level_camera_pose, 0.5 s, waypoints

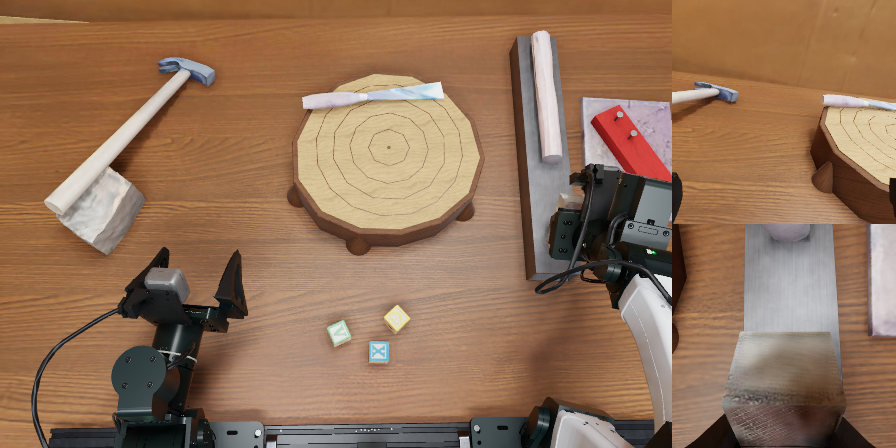R 338 794 278, 0 84 54, 100 4 -7, 30. L -187 721 204, 13 11 99, 98 -19 -11, 98. Camera 900, -1 94 33, 100 1 0
R584698320500584554600504493030 L453680301513511599598481489098

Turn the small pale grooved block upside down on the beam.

R585699323501598518600500495018
